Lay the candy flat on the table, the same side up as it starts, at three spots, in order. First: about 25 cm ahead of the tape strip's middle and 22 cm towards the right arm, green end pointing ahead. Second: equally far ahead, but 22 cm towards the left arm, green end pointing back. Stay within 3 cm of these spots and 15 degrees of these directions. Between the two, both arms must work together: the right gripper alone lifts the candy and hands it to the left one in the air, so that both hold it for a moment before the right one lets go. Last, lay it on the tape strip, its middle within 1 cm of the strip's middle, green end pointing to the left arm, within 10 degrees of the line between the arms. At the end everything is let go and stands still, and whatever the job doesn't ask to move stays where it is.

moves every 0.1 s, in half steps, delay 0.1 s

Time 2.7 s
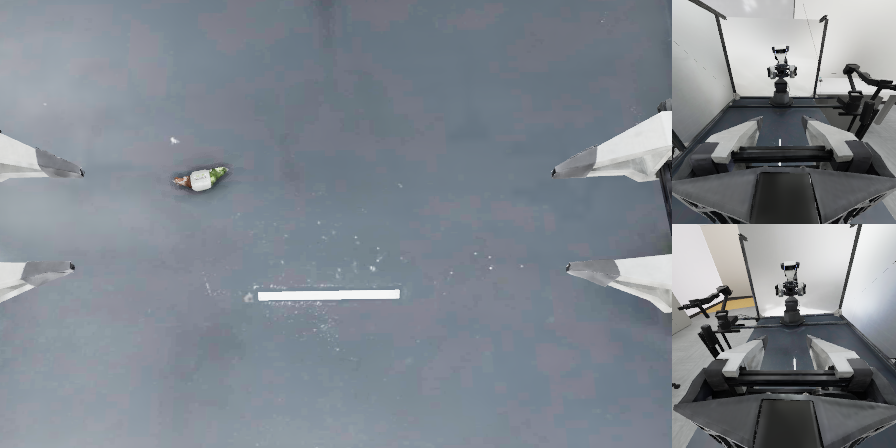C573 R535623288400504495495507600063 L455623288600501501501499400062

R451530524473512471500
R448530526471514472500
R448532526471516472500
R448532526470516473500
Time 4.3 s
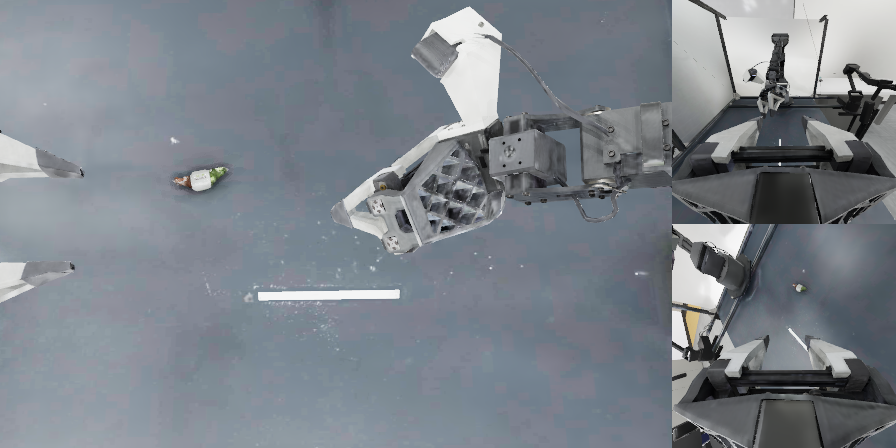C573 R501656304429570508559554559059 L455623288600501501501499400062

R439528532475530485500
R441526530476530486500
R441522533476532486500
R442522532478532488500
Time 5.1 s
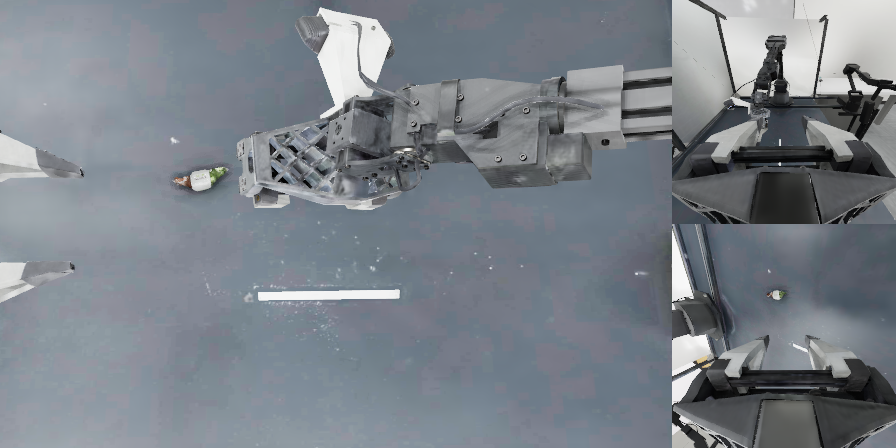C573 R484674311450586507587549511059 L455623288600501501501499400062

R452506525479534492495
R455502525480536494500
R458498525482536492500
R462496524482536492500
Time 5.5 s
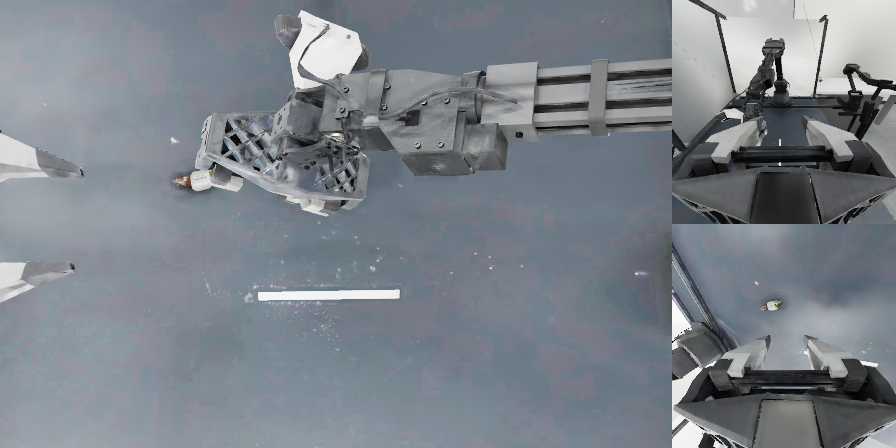C573 R477681314460591505590541484055 L455623288600501501501499400062

R462492521483536494500
R465490521483538494500
R465486521483538494500
R468486521483538494500
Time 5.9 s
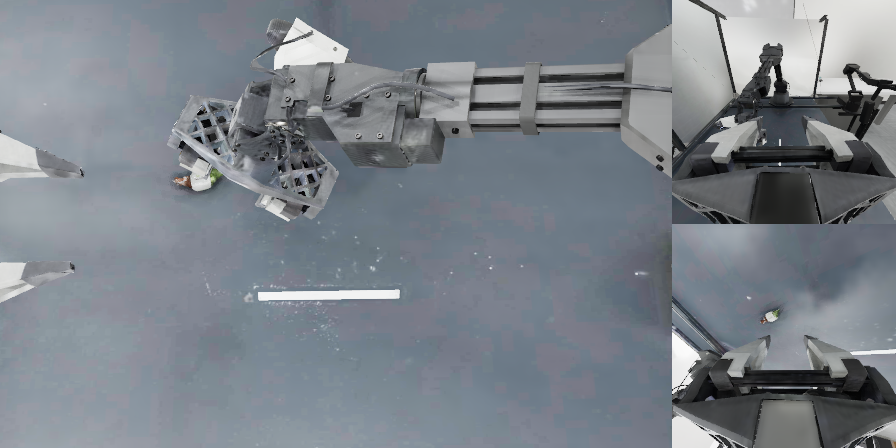C573 R472686316468595502586530459055 L455623288600501501501499400062

R470482520485538495500
R472482520486540494500
R472480517486540494500
R475478517487538495495
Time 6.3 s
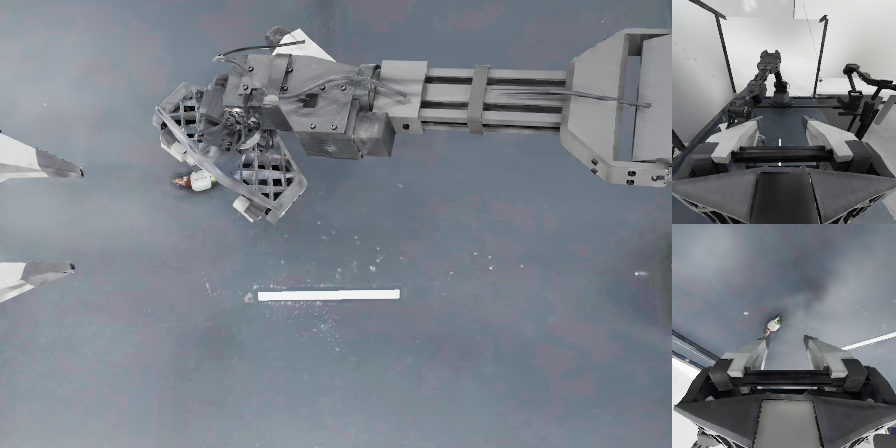C573 R468690318477597499575517436055 L455623288600501501501499400062

R477474519487538495495
R482468516493526498500
R483466514494524500500
R481466512492528500500
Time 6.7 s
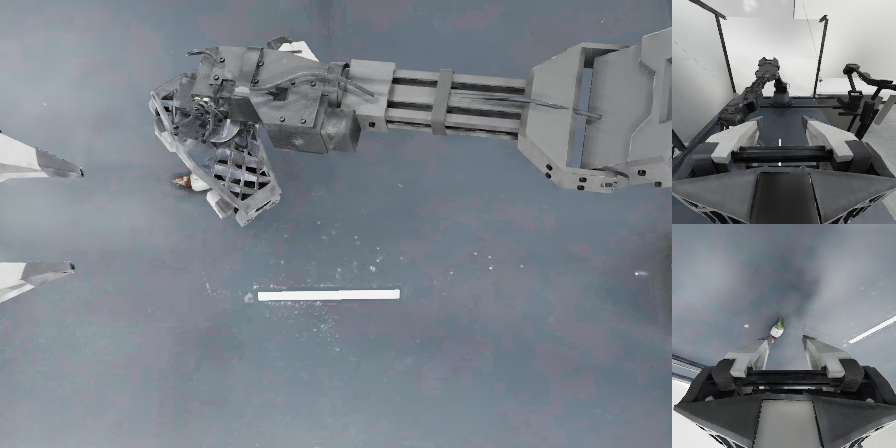C573 R466692319482598496560508421050 L455623288600501501501499400062

R484468512494524500500
R485466514494526500500
R483466514494528500500
R485464514496524501500
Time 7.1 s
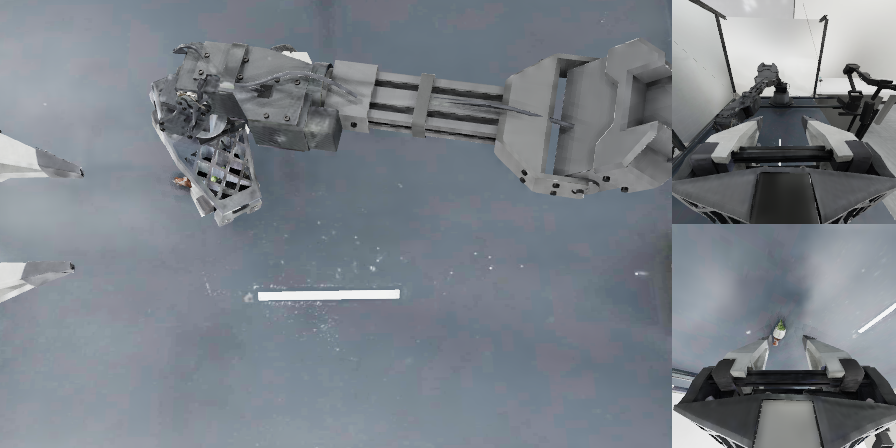C573 R464693319486599494547501412050 L455623288600501501501499400062

R488462514497518503500
R491458514500510506500
R493458510500504506500
R493458510501502507500
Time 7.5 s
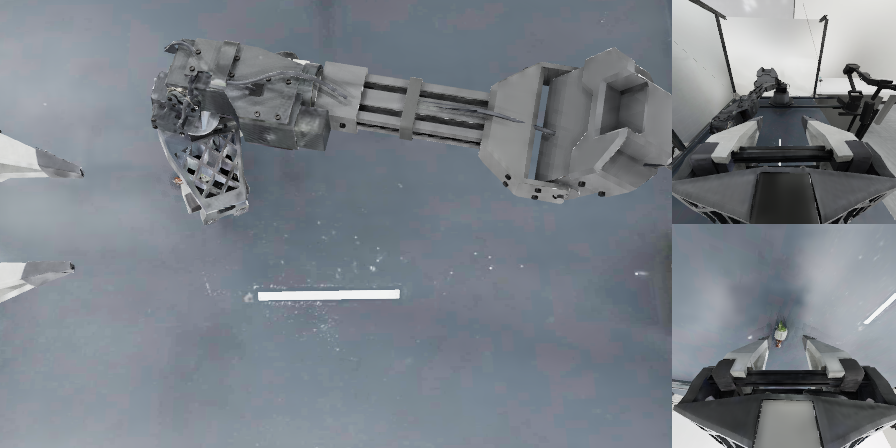C573 R463694320488599493538498408050 L455623288600501501501499400062

R491458508501500507500
R493458510501502507500
R493462510503500506500
R493464507503500506500
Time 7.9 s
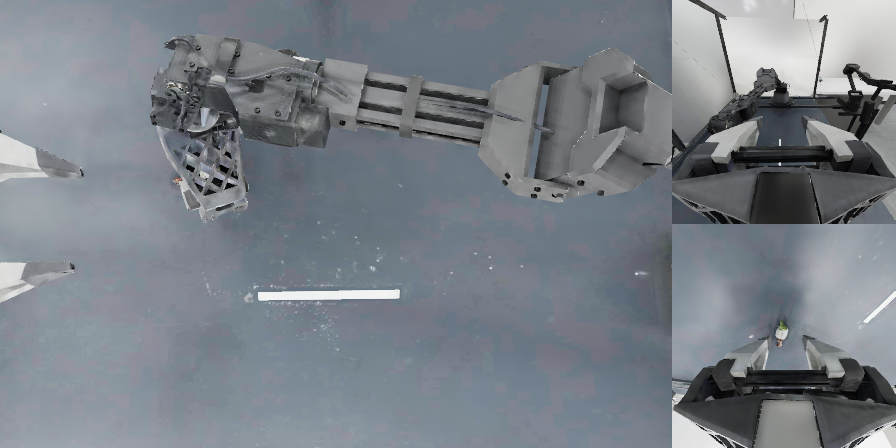C573 R463693320487599492538498407050 L455623288600501501501499400062

R493468504503500506500
R496480501
R499490499
hold
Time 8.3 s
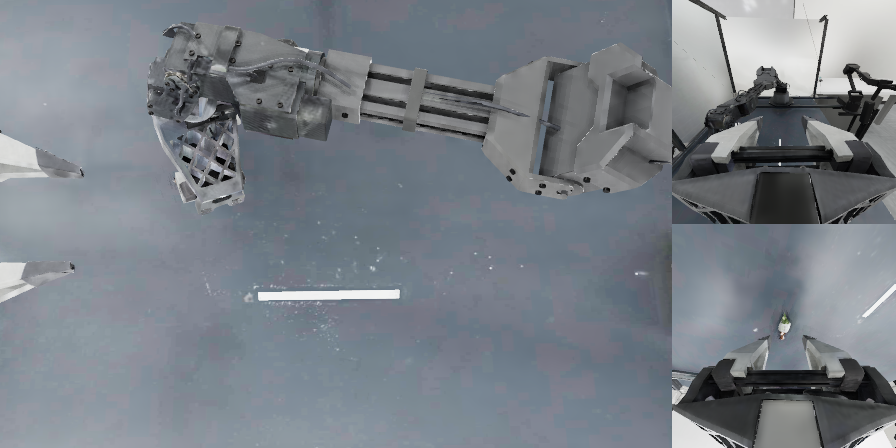C573 R462689321485599493538499407050 L455623288600501501501499400062

hold
R501504499
R503506500
R503504500
hold
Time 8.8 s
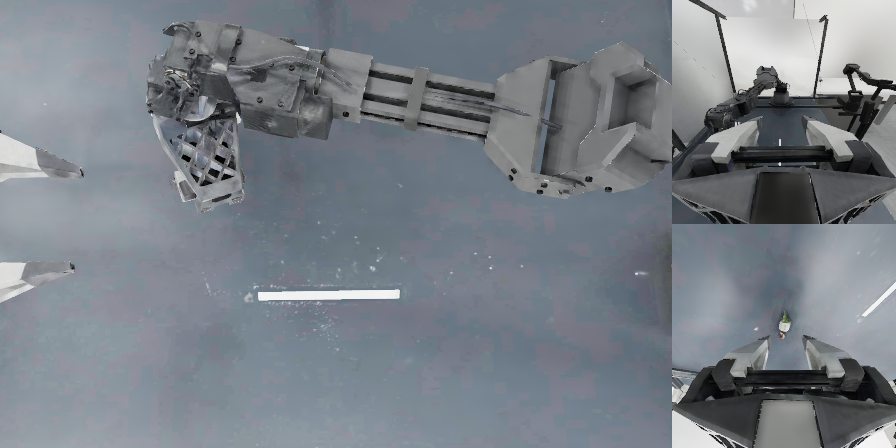C573 R462689321485599493538499407050 L455623288600501501501499400062

hold
hold
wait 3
R500500503500504500500
R503504500500508500500
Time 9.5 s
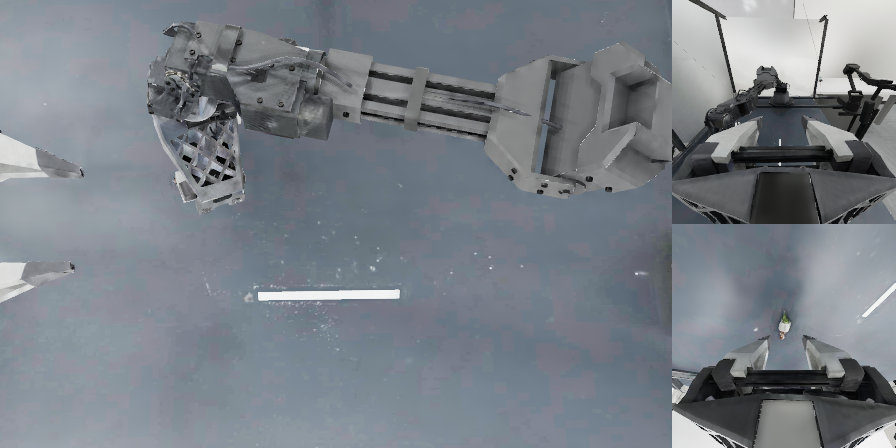C573 R462689321485599493537499407050 L455623288600501501501499400062

R506510503500516500500
R505512506500520500500
R504510504500516500500
R504512502500512500500
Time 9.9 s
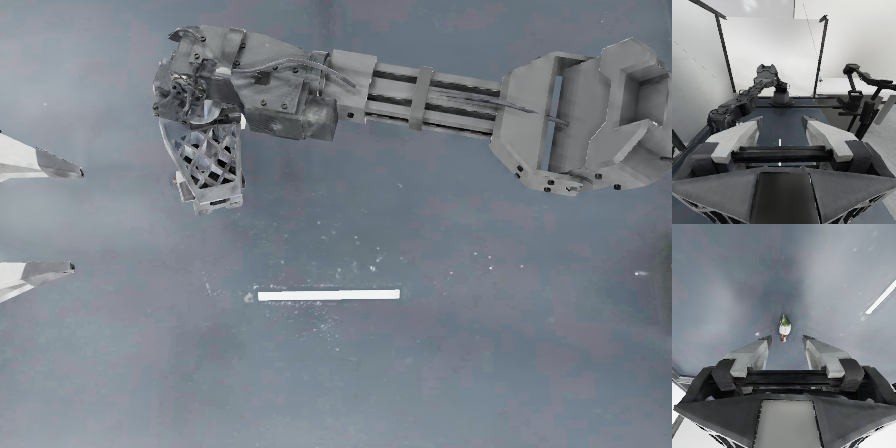C573 R463691322485599495529499404050 L455623288600501501501499400062

R506514503500512500500
R504514502500510500500
R501514501
R500518500
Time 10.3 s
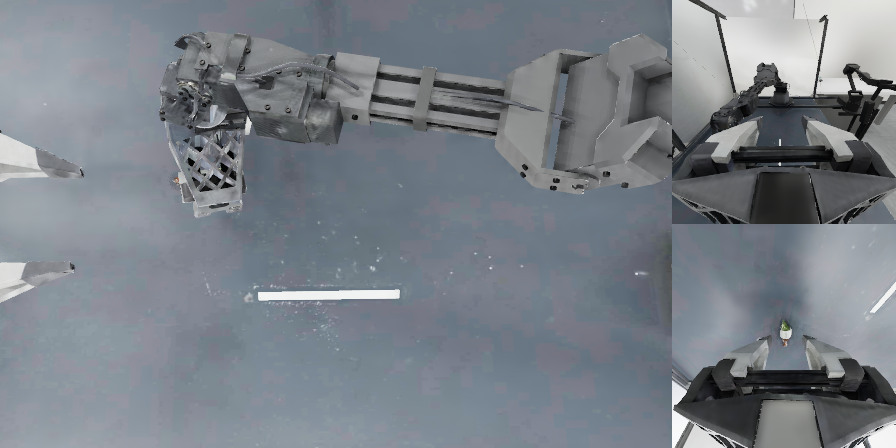C573 R464693322484599496522500403050 L455623288600501501501499400062

R501514499
R501516499
R503518500
R501520501
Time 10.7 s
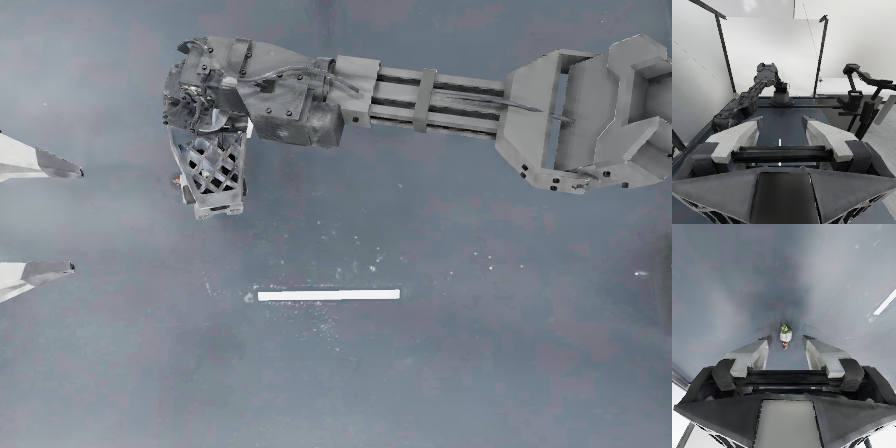C573 R464694322484599496522500402050 L455623288600501501501499400062

R501522499
R503526500
R504530499
R504532499
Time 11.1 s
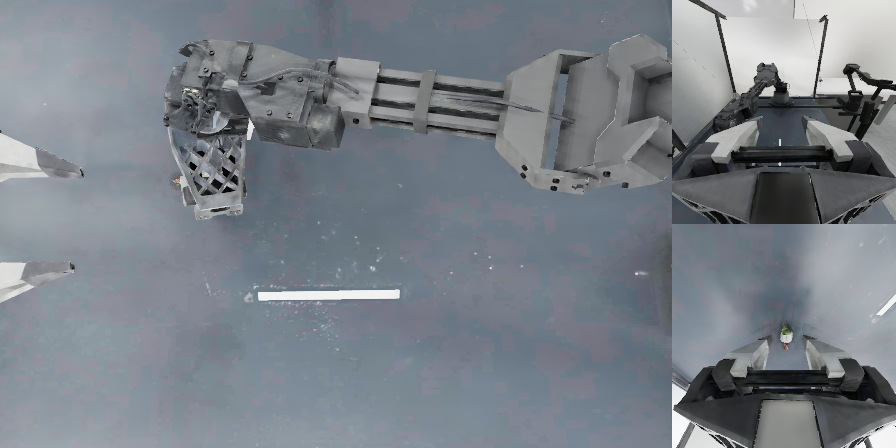C573 R463695322483598496522500402050 L455623288600501501501499400062

R504532502
R506536500
R504540499
R507544499
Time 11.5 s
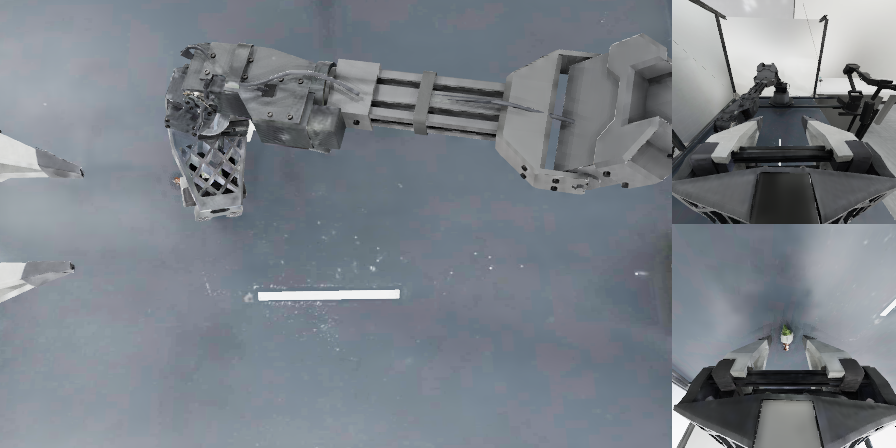C573 R463696322482598497522501402050 L455623288600501501501499400062

R507544499497500494500
R507540499
R509538497
R508532500
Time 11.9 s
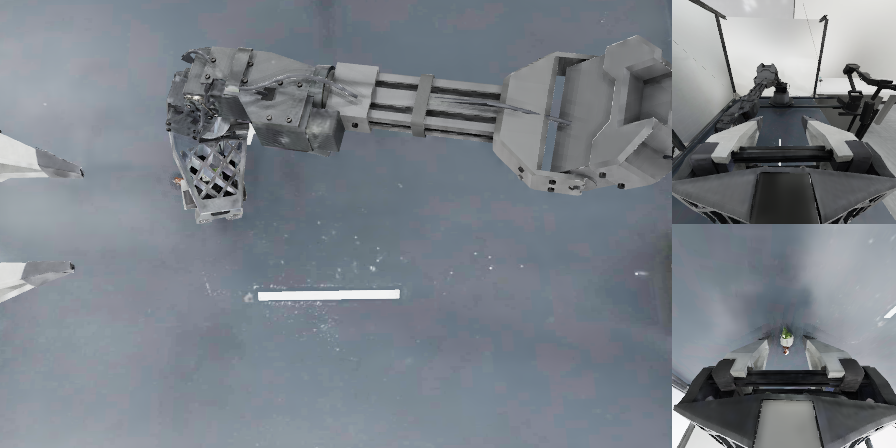C573 R463698322482598497521501402050 L455623288600501501501499400062

R508530500497500494500
R508528500
R507528499
R508528500
R508526500
R508528500
R500500500500500500500
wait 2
R501498499
R503496497
hold
R497498497
R494496500500500497500
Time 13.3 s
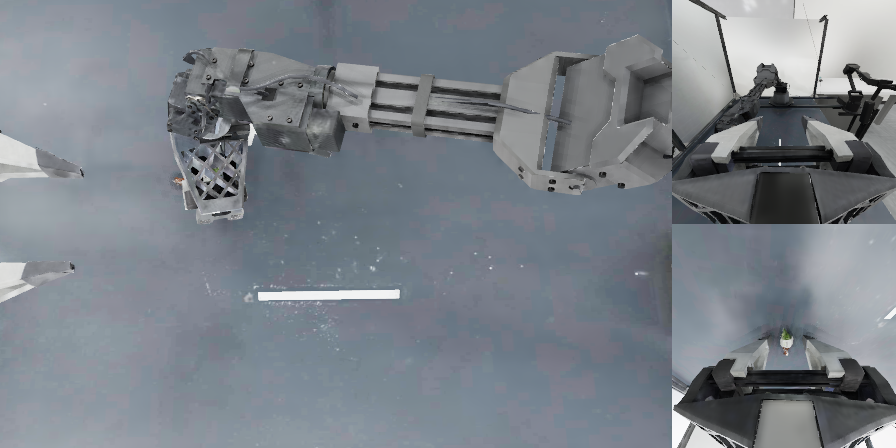C573 R463698322482598496521500402050 L455623288600501501501499400062

R490498498
R487502498500498494500
R490502498
R495502494
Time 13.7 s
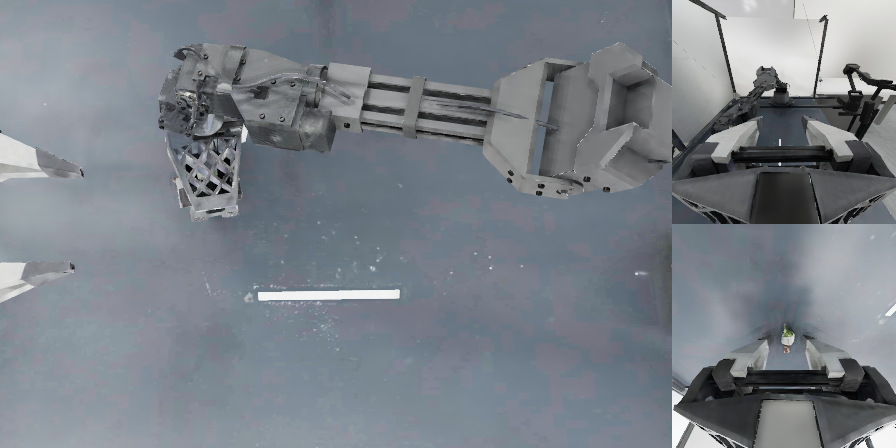C573 R462698323484599496522499402050 L455623288600501501501499400062

R496502496
R495502494
R496502496
R495502494
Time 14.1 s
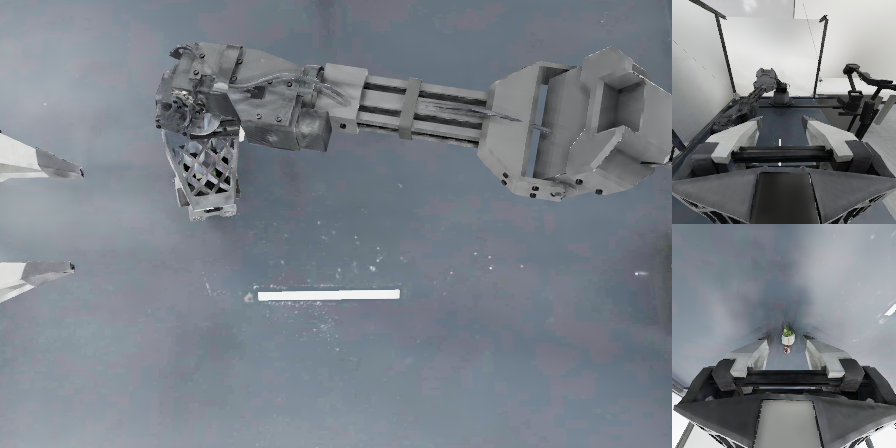C573 R462698323485599496522499402050 L455623288600501501501499400062

R496502496
R496500496
R499500496
hold
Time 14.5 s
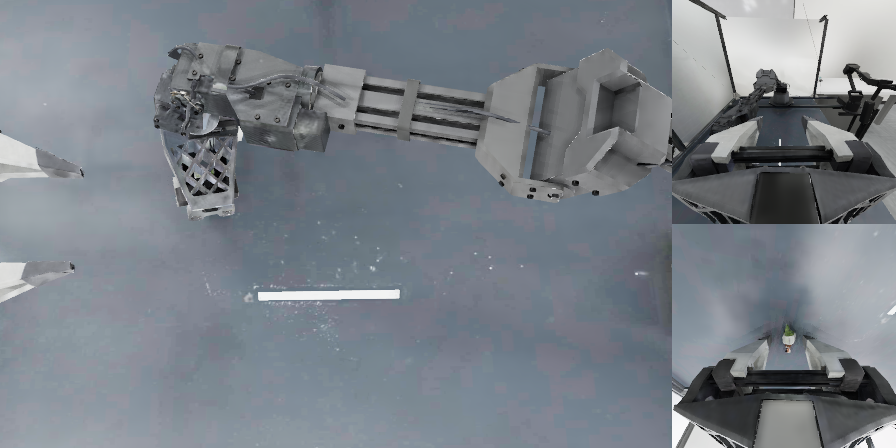C573 R461698323485599496522499402050 L455623288600501501501499400062

R500502494
hold
R502502496
hold
hold
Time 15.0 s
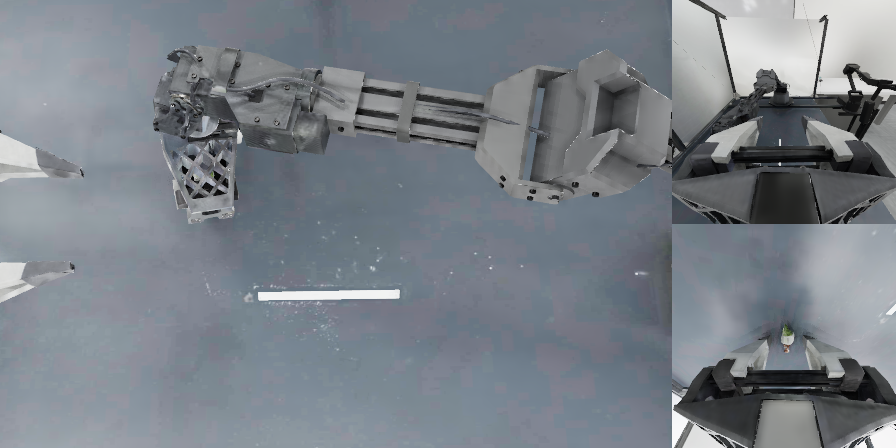C573 R461698322485599496522499403050 L455623288600501501501499400062

hold
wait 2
R500496500
R500496503500500500460
R500496500500500500460
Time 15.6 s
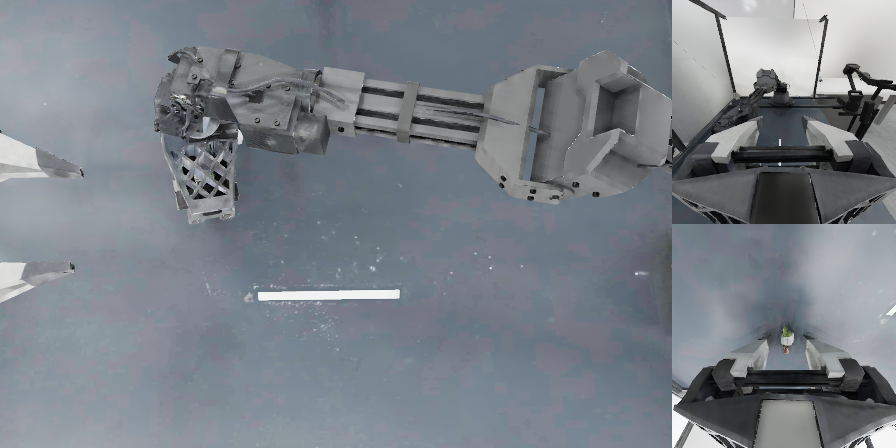C573 R461698322485599496522499402044 L455623288600501501501499400062

R499496501499500501473
R500496503499500501490
R499496501500500500490
R500498503500500500490
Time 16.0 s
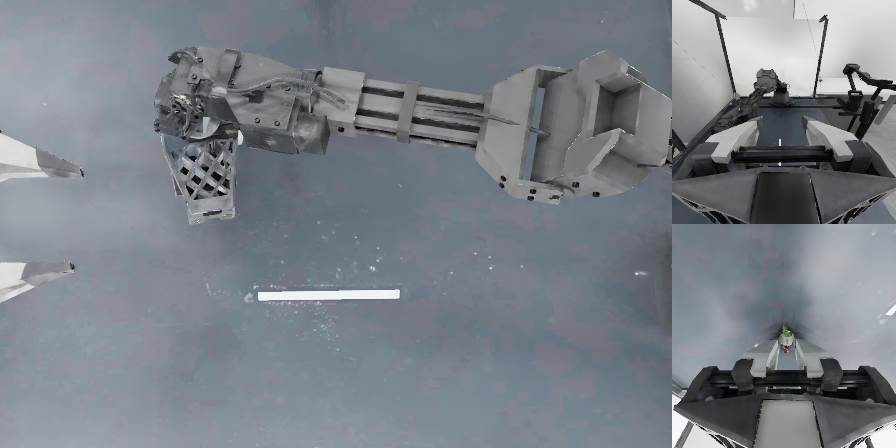C573 R462698322485599496522499402020 L455623288600501501501499400062

R499486501
R497472503
R497460503
R494452503
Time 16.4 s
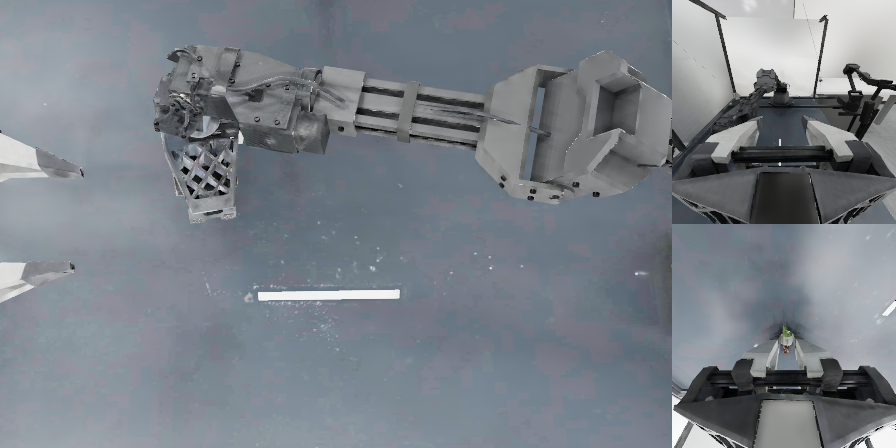C573 R462697322486599495522498403020 L455623288600501501501499400062

R493458504
R493468504
R493476504
R493476504501502504490
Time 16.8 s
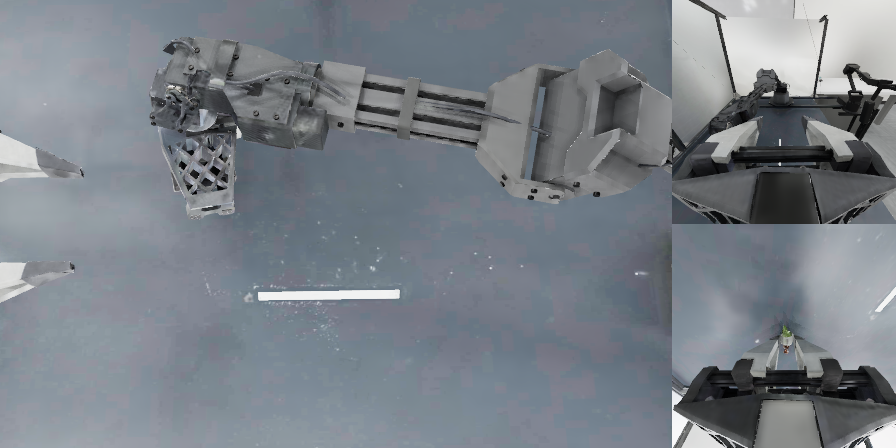C573 R462695322487599495523498403020 L455623288600501501501499400062

R494480503
R494480503
R494482505
R496488501
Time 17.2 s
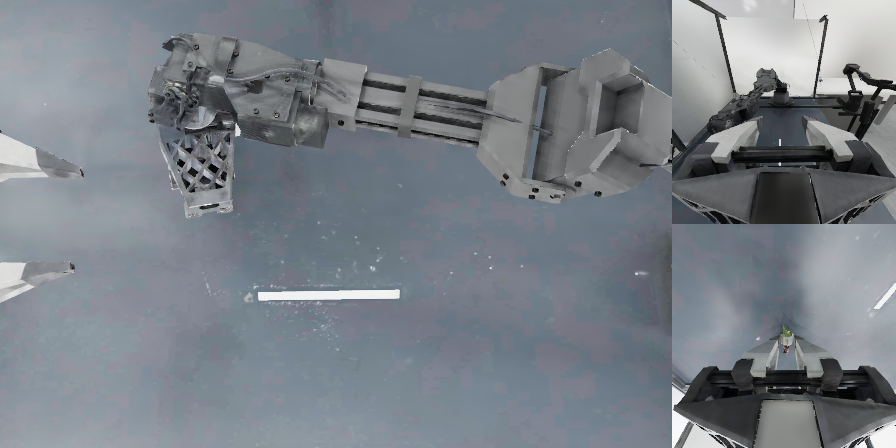C573 R462693322486599495522499402020 L455623288600501501501499400062

R497492503
hold
hold
hold
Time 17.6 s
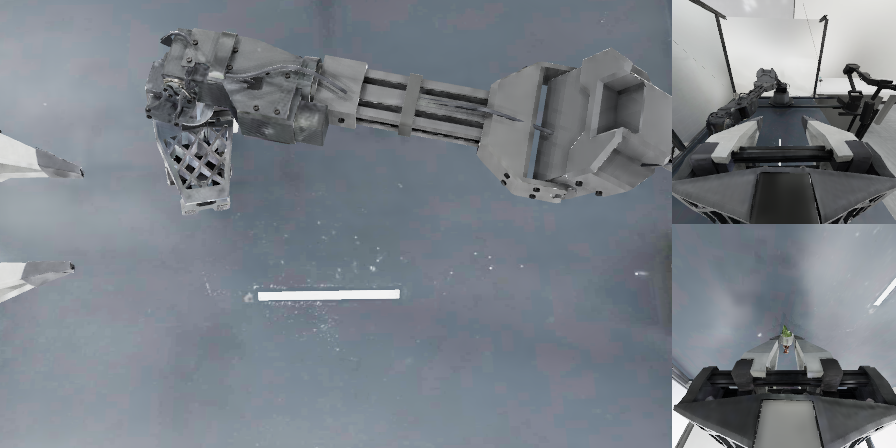C573 R461691322485599496522499402020 L455623288600501501501499400062

hold
R510504502500496500490
R520500506500490497490
R541496514502478493490
R560494523502472490490
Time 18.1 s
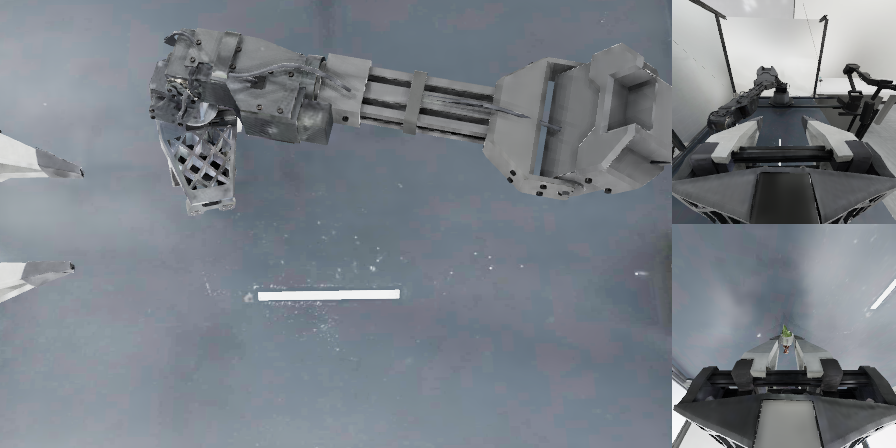C573 R463691322486599496526500403020 L455623288600501501501499400062

R575492531500466489490
R582494536499464490490
R566500526497474491490
R566502524499474493490
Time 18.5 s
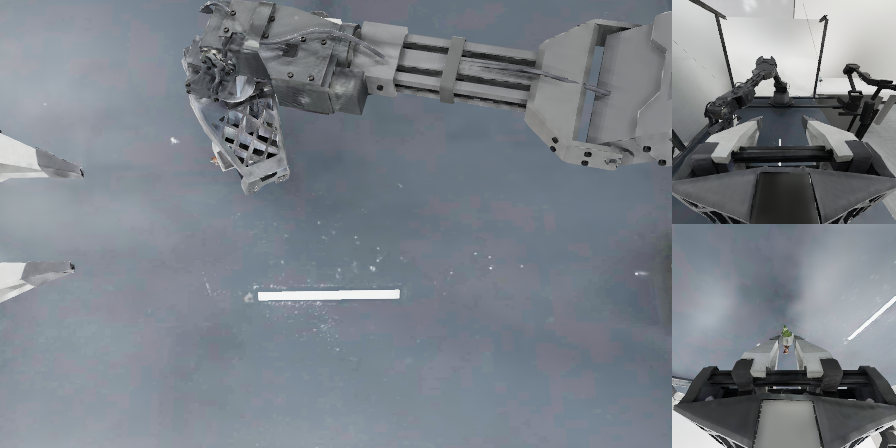C573 R474688327492599494546498411020 L455623288600501501501499400062

R573506523499468493490
R563506521499474493490
R568508527497474494490
R577510527497468494490
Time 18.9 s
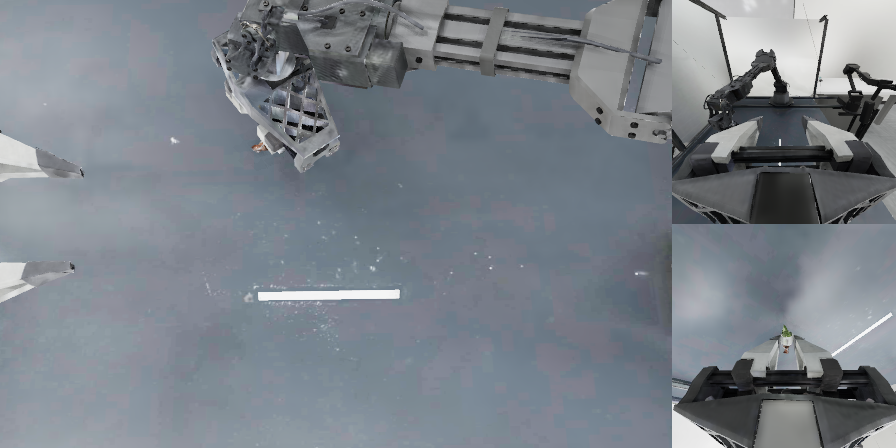C573 R484687330496600493561497421020 L455623288600501501501499400062

R568512524497472494490
R573512525496474496490
R578514523496470496490
R573514523496472496490
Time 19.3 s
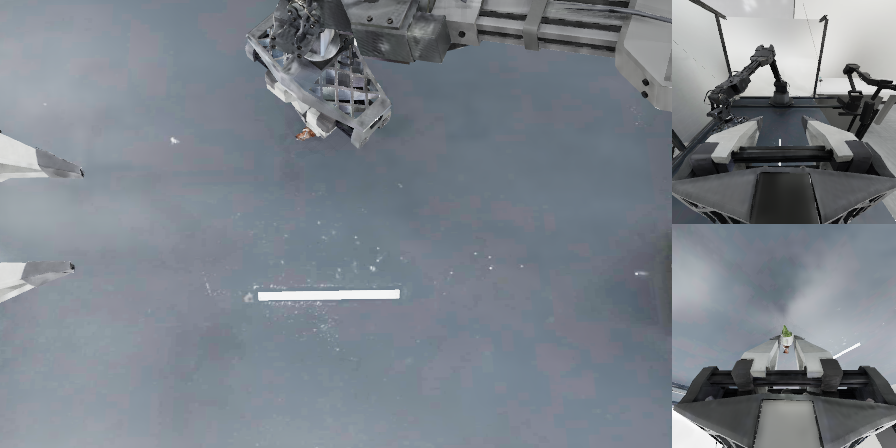C573 R496687334498600491575495434020 L455623288600501501501499400062

R575514525497474497490
R583518524494470497490
R577518524494472497490
R578520526494474497490
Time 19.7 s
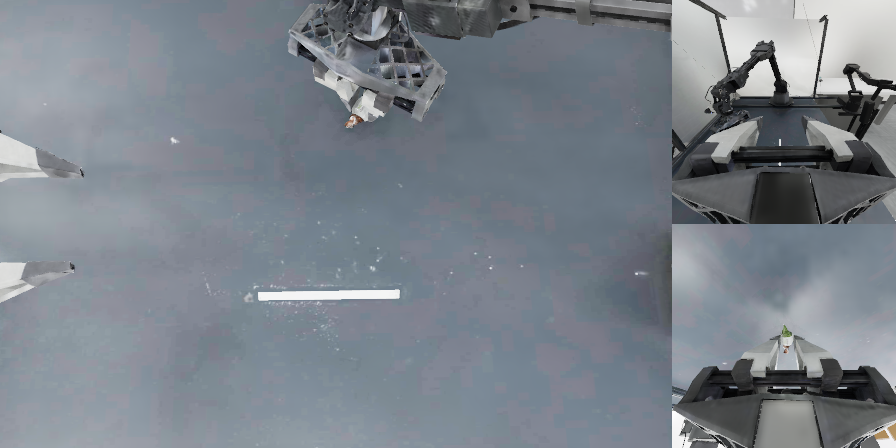C573 R508687339500599489586495449020 L455623288600501501501499400062

R584522523496472498490
R583520521496472498490
R585522524494474500490
R588524525494474500490
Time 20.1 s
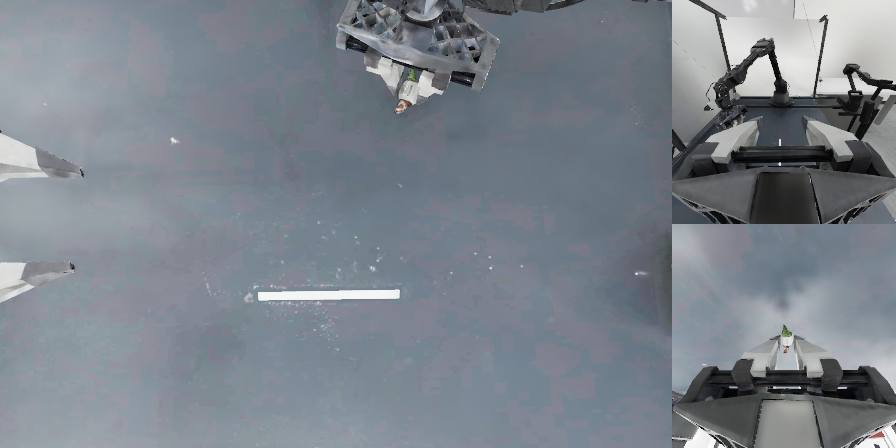C573 R520687343501599488594495466020 L455623288600501501501499400062

R590524526494472500490
R590528523494472500490
R590532523494474500490
R587534520493478501490
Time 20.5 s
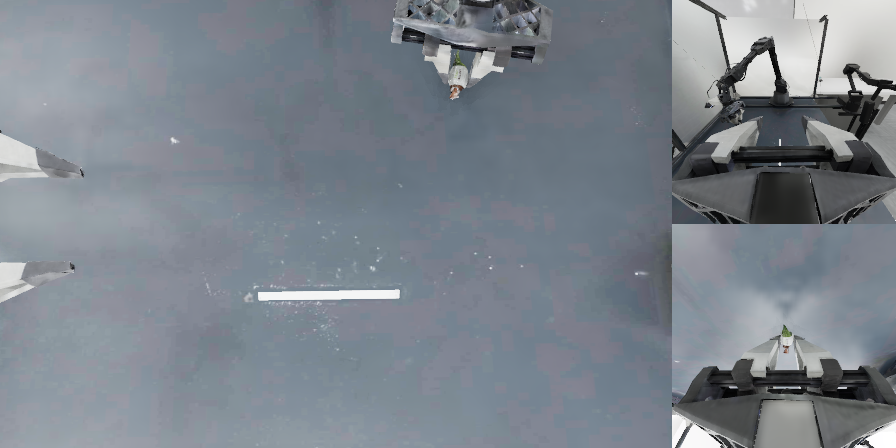C573 R534689349501599487599497483020 L455623288600501501501499400062

R566528512493484498490
R553530508493488498490
R548532505494488500490
R547534503494490500490
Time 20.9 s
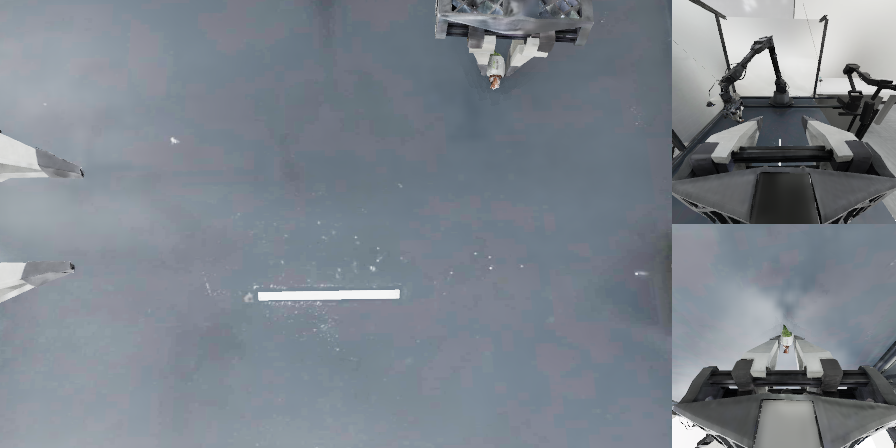C573 R544691352500599485600499494020 L455623288600501501501499400062

R544532503494492497490
R535530500494494497490
R527526497494494497490
R523528495494496497490
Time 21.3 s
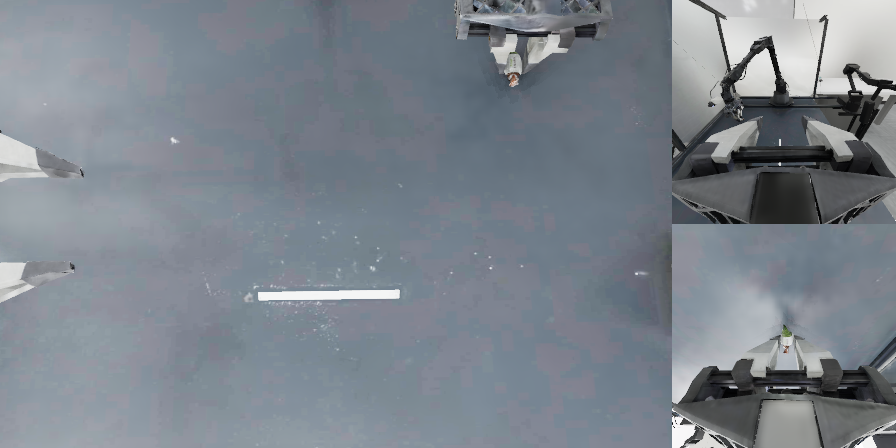C573 R548693354500599485600500499020 L455623288600501501501499400062

R523530495494498497490
R521534494494498497490
R523536492494496497490
R519536491493498495490
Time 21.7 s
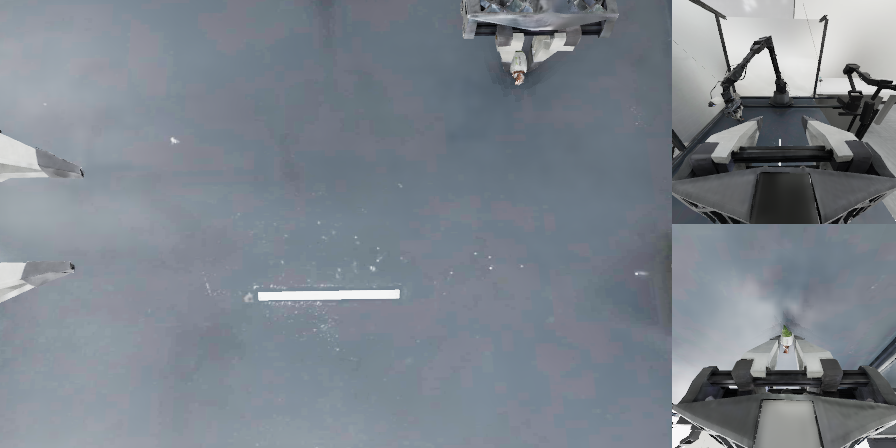C573 R550694355499599485600501501020 L455623288600501501501499400062

R516534491493500495490
R515534486493500495490
R515532486492500494490
R516532488492500494490
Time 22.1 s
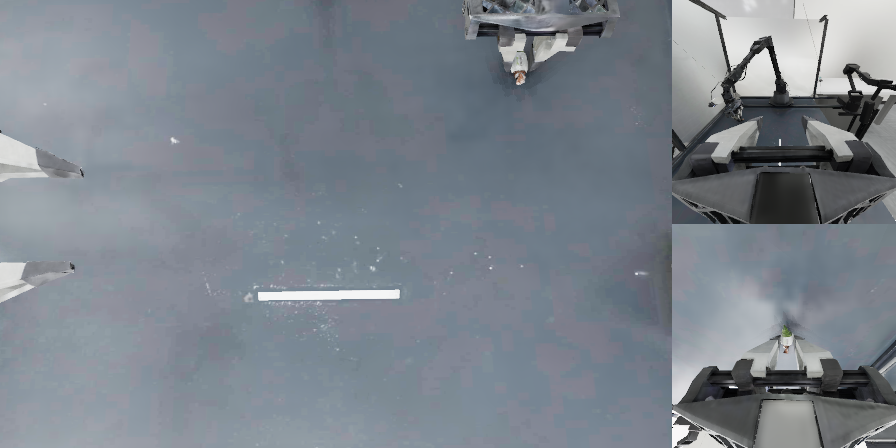C573 R550695356498599486600502502020 L455623288600501501501499400062

R516530485492500494490
R516530488492500494490
R510522490494500497490
R507514493
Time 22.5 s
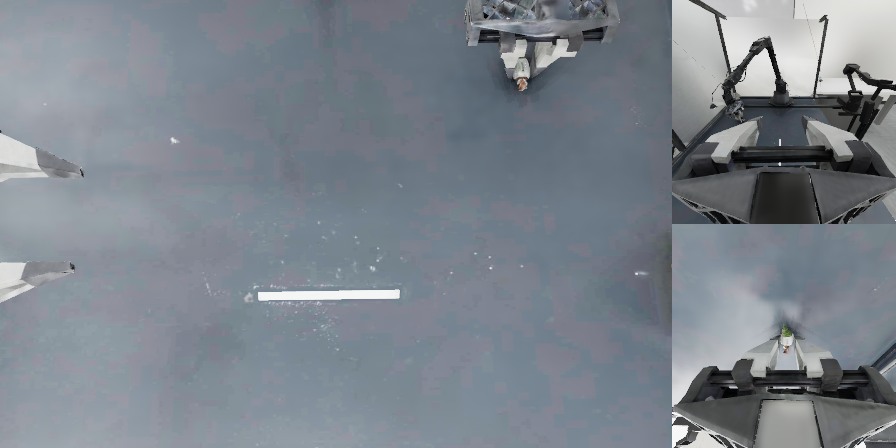C573 R552697355500599484600500502020 L455623288600501501501499400062

R504508496
R503504497
hold
R501504499
R503504497
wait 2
R500502500501500499525
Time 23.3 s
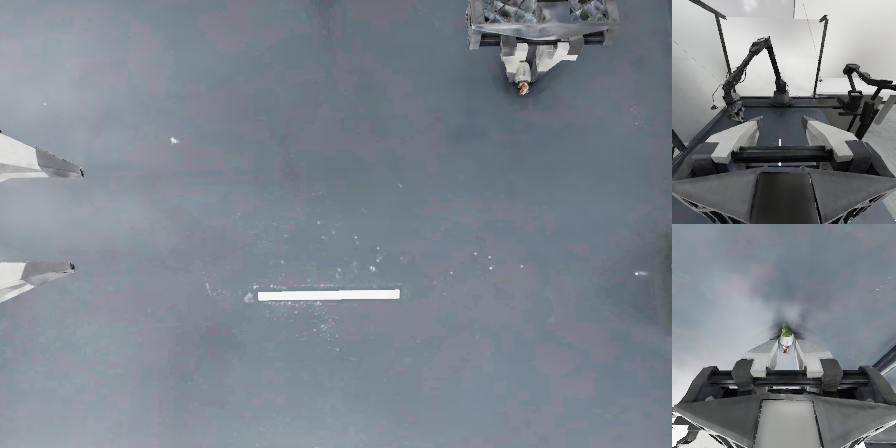C573 R552698354500599483600500502020 L455623288600501501501499400062

R500502500501500499525
R500502500499500499518
R500500500
R500500500
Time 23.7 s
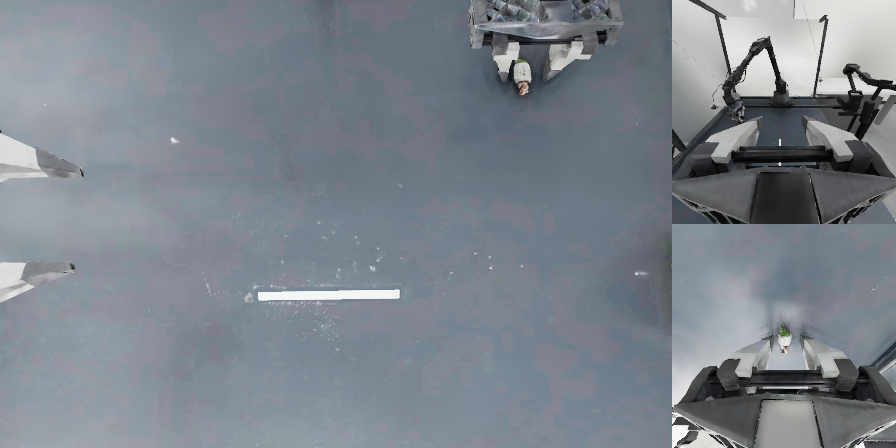C573 R553698354501598482600499501043 L455623288600501501501499400062

R500498500
hold
R500496500501502501500
R499494499501502504500
R497492500504504513500
R496488501508506520500
R494486500512512527500
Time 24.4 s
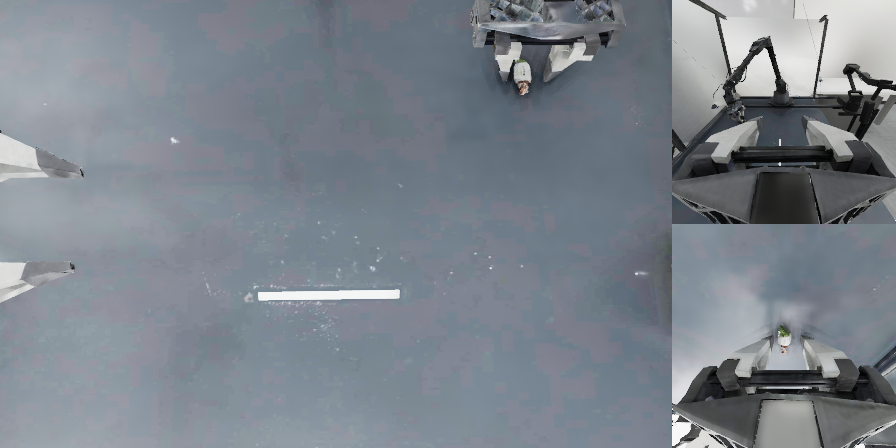C573 R553698354497599483600504500043 L455623288600501501501499400062

R493484498516516532500
R493484498521518535500
R492486500524518535500
R490486501529518531500
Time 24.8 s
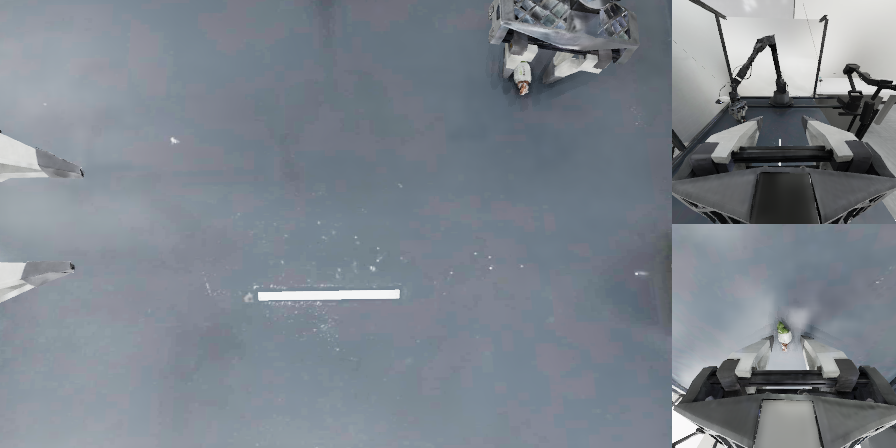C573 R553697354478597494597522493043 L455623288600501501501499400062

R490490501533518527500
R492492500536516521500
R490494498539514516500
R492496494539510507500
